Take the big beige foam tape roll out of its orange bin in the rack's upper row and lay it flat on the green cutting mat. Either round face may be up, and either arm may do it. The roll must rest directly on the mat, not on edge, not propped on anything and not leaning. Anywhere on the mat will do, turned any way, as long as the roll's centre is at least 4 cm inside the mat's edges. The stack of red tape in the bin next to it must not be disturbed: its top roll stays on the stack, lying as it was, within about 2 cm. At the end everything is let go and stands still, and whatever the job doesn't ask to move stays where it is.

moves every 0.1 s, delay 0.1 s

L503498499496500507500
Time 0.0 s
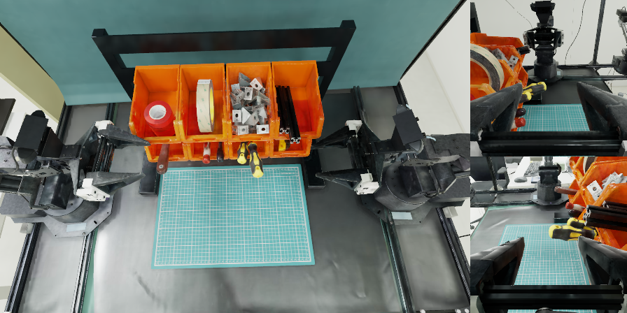C565 R544625305401513498498502600061 L458611301600494499499500400061

L507495498492501514500
L511488498489500518500
L514485498488499519500
L515484499487498519500
L515485500488496519500
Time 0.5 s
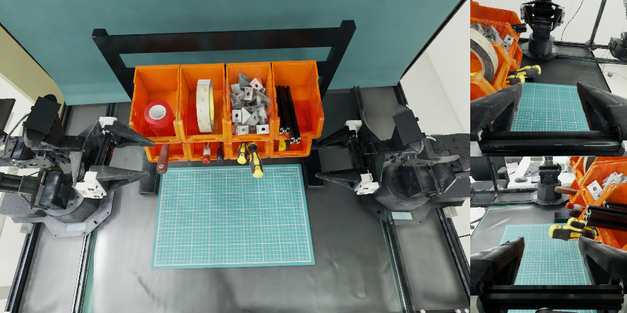C565 R544625305401513498498502600061 L461610301598517498501486401061

L515484501489493518500
L515483503491490517500
L515483503494486514500
L515483505496483512500
L515481507500481509500
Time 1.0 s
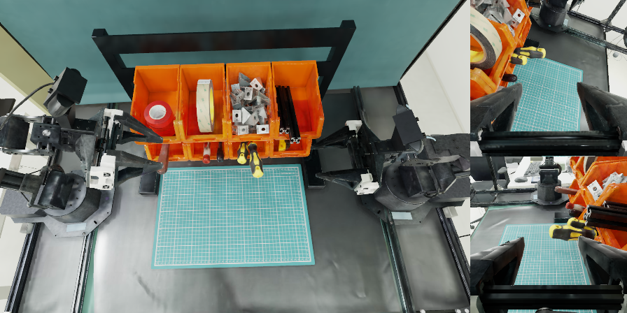C565 R544625305401513498498502600061 L467606302589544507522471407061

L514480508501480507500
L512481511502478506500
L512482512502478506500
L511482514502477505500
L511484515502477505500
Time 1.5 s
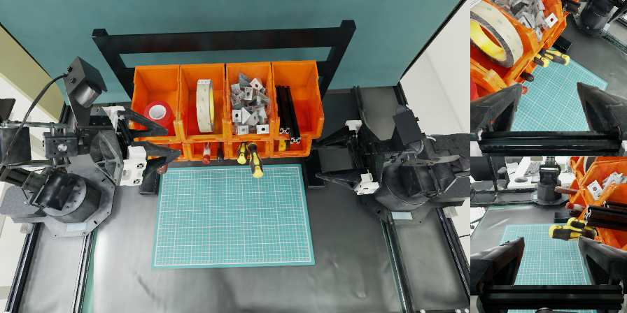C565 R544625305401513498498502600061 L473602305575557533554476419061

L509482515502477504500
L508484515502477505500
L507484517501477504500
L506484517501477504500
L506485518501476504500
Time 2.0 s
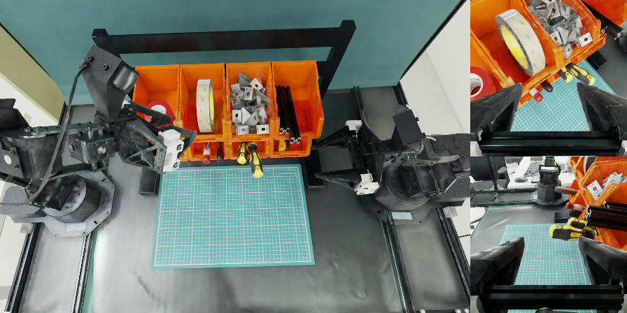C565 R544625305401513498498502600061 L478599311553563556580484442061

L504485521501475504500
L503486523501475504500
L501487522501476504500
L499488516501483502500
L498488514501485500500
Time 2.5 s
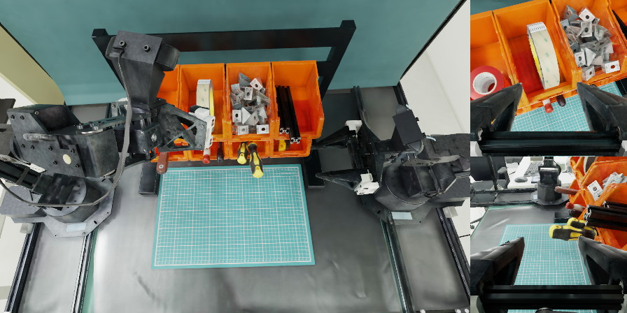C565 R544625305401513498498502600061 L481597318525567570596494471061

L498488513501486500500
L498487513501486500500
L497488513501488499500
L496489512501487500500
L496489512501486500500
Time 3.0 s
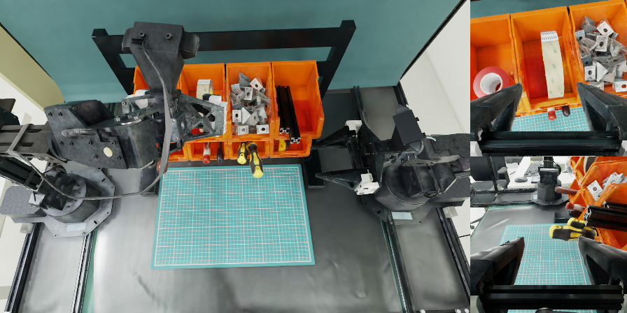C565 R544625305401512498498502600061 L483597321509567573599499488061

L497490513501484500500
L496490510501488499500
L495489507501493498500
L494488505501496497500
L495489504501498497500
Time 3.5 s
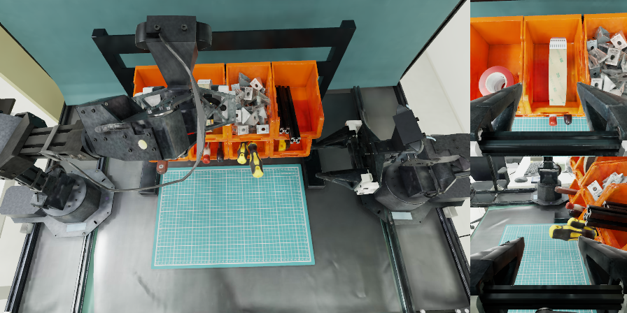C565 R544625305401512498498502600061 L483596324496567574600503502061

L495490504501498497500
L494490503501498497500
L495490503501498497500
L494490504501498497500
L495489503501499496500
L495490503501499496500
L494489504501498497500
L494490503501498497500
L494490503501498497500
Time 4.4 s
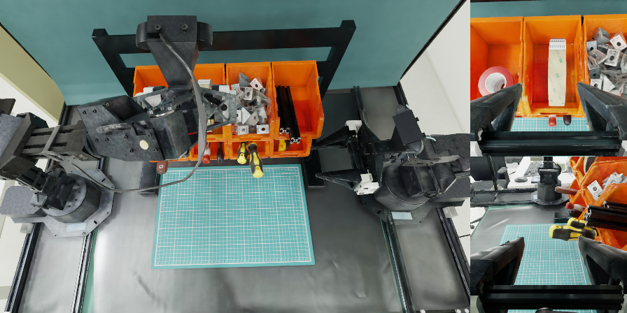C565 R544625305401513498498502600061 L483596324496567574600503503061

L494490503501498497500
L494490504501498497500
L494490504501498497500
L495490503501499497500
L494490503501499497500
L494490503501498497500
L494490503501498496500
L495491503501499497500
L494490503501498497500
L494490503500499497500
L494491503
L494490503501498497500
L494490503501498497500
L495499505498499496500
L497507507496500495500
L497515511494500495490
L496515515493500495490
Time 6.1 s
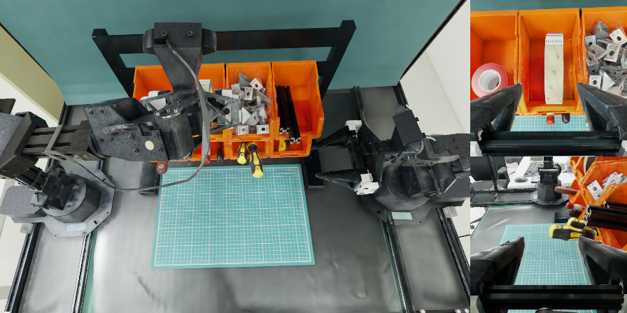C565 R544625305401513498498502600061 L485601325497569572600502501059

L496516517493501495488
L495515519493501494493
L494509516495500495494
L493502513498499495500
L493496509500498496460
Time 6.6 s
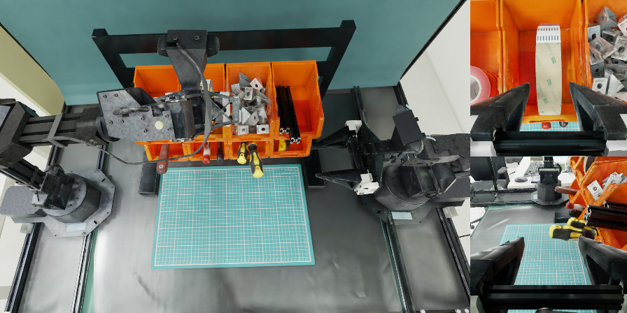C565 R544625305401513498498502600061 L485612330501576565600500499044

L494492506501499496460
L493489505501499497471
L493490505501498497476
L493490504501498497476
L493489505501498497476
L493477502502498497490
L493464500503498497490
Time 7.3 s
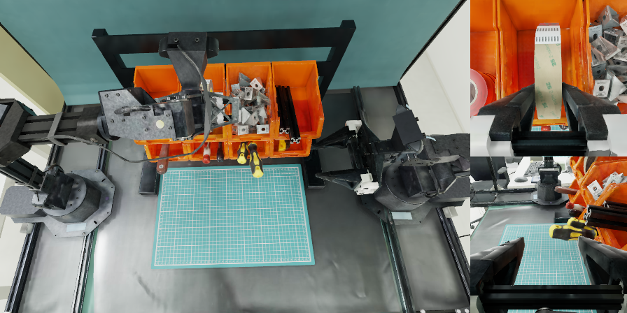C565 R544625305401513498498502600061 L485613331502576565600499498024

L495454489505498496490
L496452477506499497490
L497464479504500497490
L497477487502500497490
L495486499502499497490
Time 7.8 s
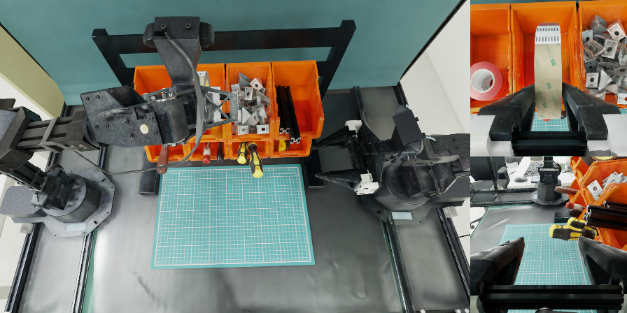C565 R544625305401513498498502600061 L485601325501574568600499499024

L495488504502498497490
L495488503501499497490
L495489503501499497490
L496488502501499496490
L495489503501499497490
L495489503501499497490
L495489502501499497490
L495489502501499497490
L495489502501499497490
L494488503501499497490
L495488502501499496490
L495489503501499497490
L495489503501499497490
L495489502501499497490
L495488503501499497490
L495488503501499496490
L495488503501499496490
L494488503501498497490
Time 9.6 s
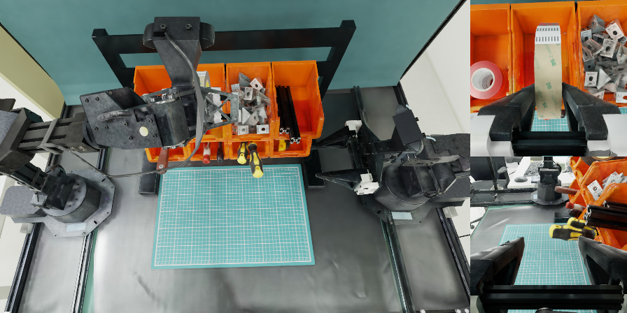C565 R544625305401513498498502600061 L485601325501573568600499499024

L495488503501498497490
L494490502501498497490
L495489503501499497490
L495488502501499497490
L495486489506499497490
L495482478512498497490
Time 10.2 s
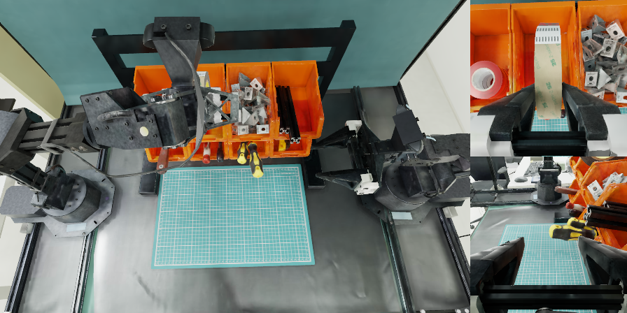C565 R544625305401513498498502600061 L485600325501573569600500499024

L497482463515500496490
L497486456515500497490
L496487458514499497490
L495488473510498497490
L495488475509504501490
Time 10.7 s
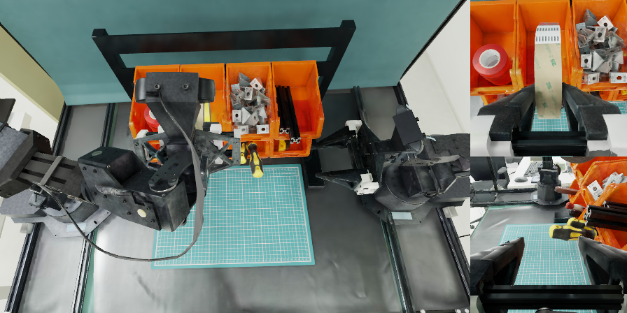C565 R544625305401513498498502600061 L486599311501559580600501499024

L494489474508509505490
L494492468508514509490
L493497464508516511490
L494502466509516511490
L494505470509515511490
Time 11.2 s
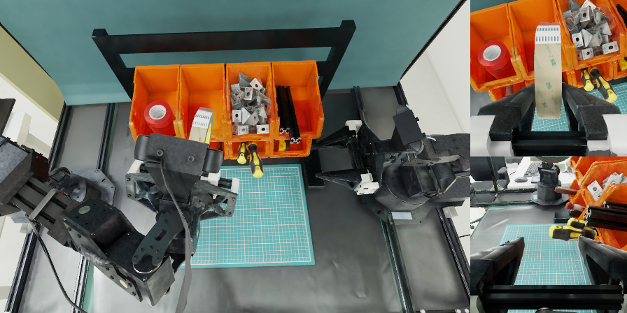C565 R544625305401512498498502600061 L485600295508550586597516481024

L495510472509516512490
L495513474509516512490
L495517478508516512490
L495518481508516511490
L494520484508516511490
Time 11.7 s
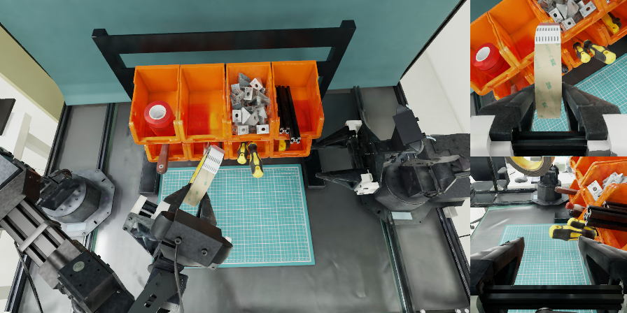C565 R544625305401512498498502600061 L484610283520542589583541462024

L494520487507516511490
L494520490507516510490
L494518493506516510490
L494518496506517510490
L494518497506517510490
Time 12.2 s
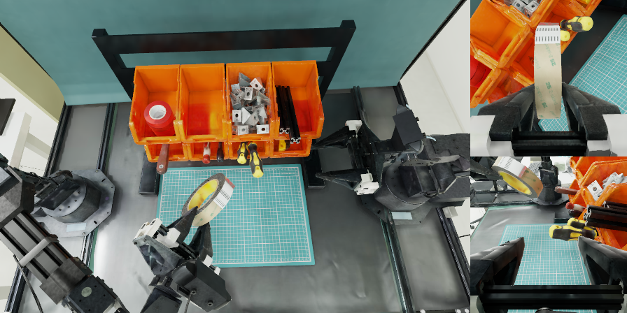C565 R544625305401512498498502600061 L484625277533538587559563450024

L494519499506516510490
L495520500506516510490
L496518503506517510490
L496518504506517510490
L497518504506517509490
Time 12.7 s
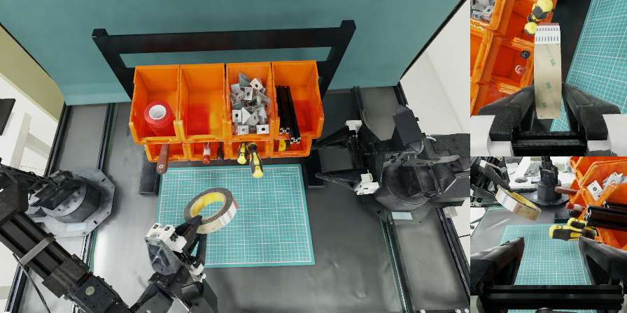C565 R544625305401512498498502600061 L482640277546538580528579446024

L497519504506517509490
L497519504506517510490
L497519506506517510490
L498519507506517510490
L499520509506517510490
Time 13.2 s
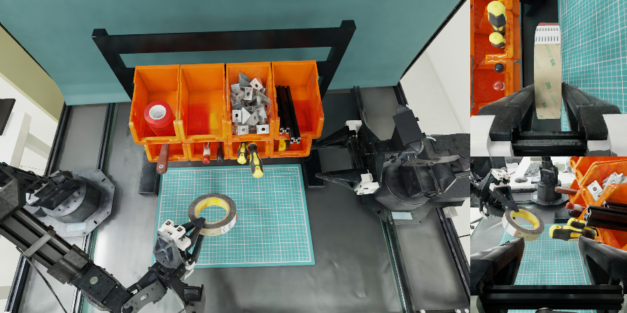C565 R544625305401512498498502600061 L481655279557542571496588452024

L500519511506516510490
L500519513506516510490
L500517514506514510490
L501514513505513509490
L502511508502508504490
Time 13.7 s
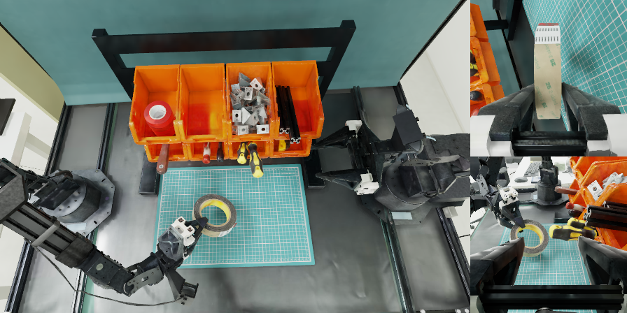C565 R544625305401512498498502600061 L480668282564548560466588466024

L501509506501503500490
L500507503
L500506503
L501503502499500497516
L501502502499500497516
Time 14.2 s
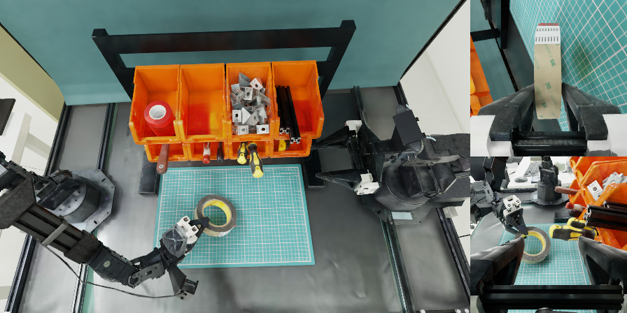C565 R544625305401513498498502600061 L480674284565549557461587470025

L500501501499499497529
L499503502500499497517
L496503499500499498515
L495501497500500498507
L490499491
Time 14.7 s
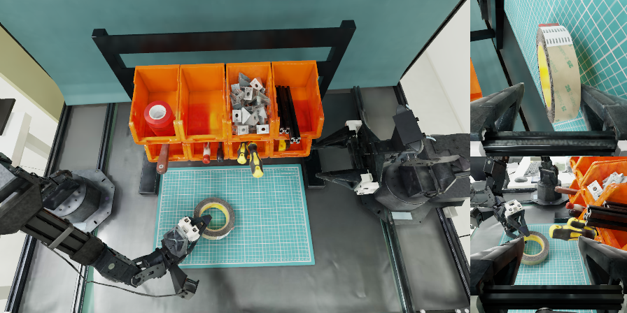C565 R544625305401513498498502600061 L479678284565549558461587469058

L485497488499500497500
L481495483499500497500
L478495481
L480487482499499497500
L481482484499499497500
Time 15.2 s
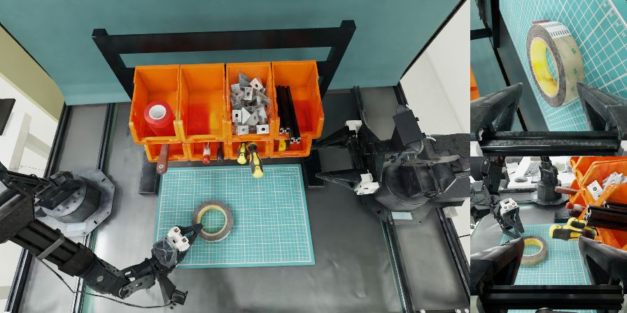C565 R544625305401513498498502600061 L474679278565549557461587470060

L486464490499499497500
L492449492498500497500
L496437496498499496500
L499431497498499496500
L501448497497498495500
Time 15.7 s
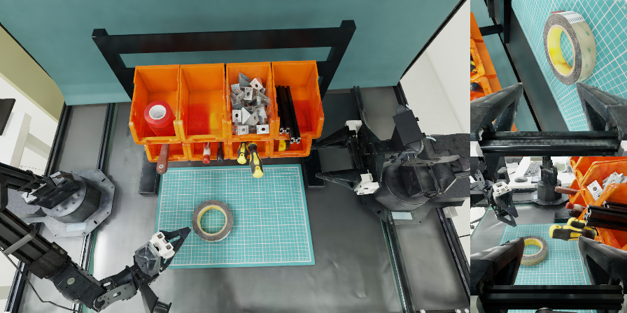C565 R544625305401513498498502600061 L468665274565549558459587472060

L501470498496499495500
L501485498497499496500
L501487497497500496500
L501489498498500497500
L501489498498499497500
L502488499498499497500
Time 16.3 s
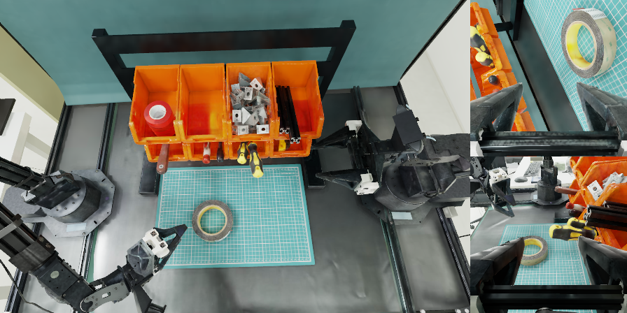C565 R544625305401513498498502600061 L467657274565549558460587471060

L501489498498500496500
L502488498497500496500
L502489498497500496500
L501489498498500496500
L501490499498499496500
L501489498498500496500
L502489498498500496500
L502489498498499496500
L501489498497499496500
L501490498498499496500
L502489497497500496500
L502490499498500496500
L501490498498500496500
R500502500 L502490498498500496500
L501490498497500496500
L501490499498499497500
L501490498498500497500
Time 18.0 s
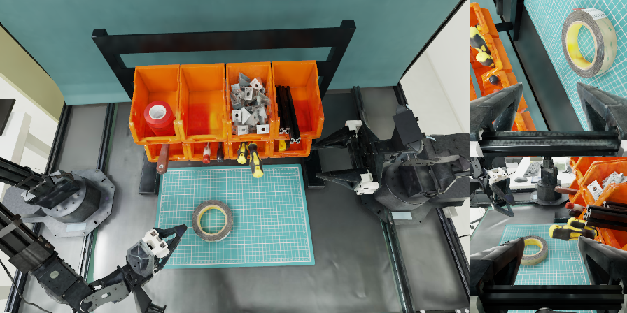C565 R544625305401513498498502600061 L468657274565549558460587471060

L501490497497500496500
L502490498497500496500
L501489498498500496500
L502489498498500496500
L502489499498499496500
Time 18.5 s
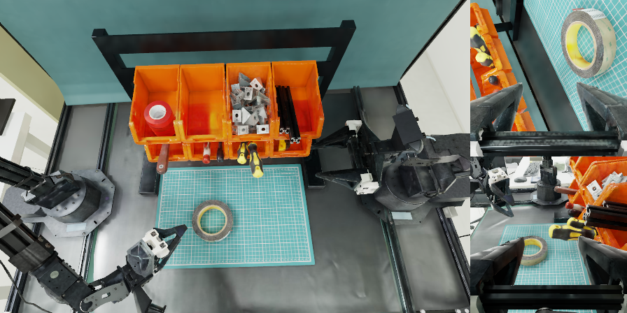C565 R544625305401513498498502600061 L468657274565549558460587471060

L501489498497499496500
L501490499498499496500
L502490498497500496500
L502489498498500496500
L501490498498499496500
L501490499498499496500
L502490498497499496500
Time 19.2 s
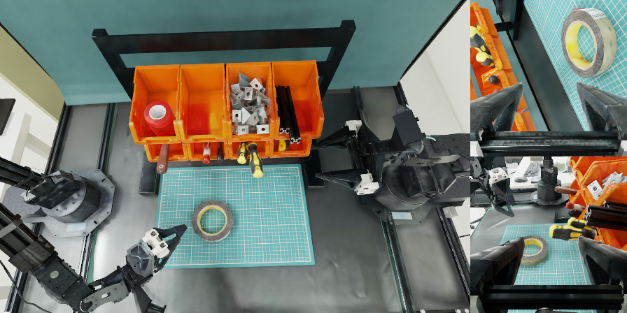C565 R544625305401513498498502600061 L467657274565549558460587471060

L502490498497500496500
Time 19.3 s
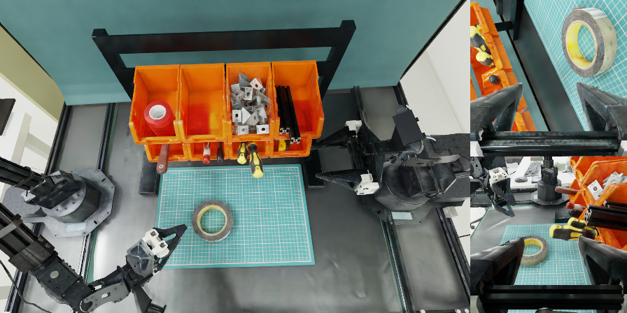C565 R544625305401513498498502600061 L467657274565549559460587471060

done
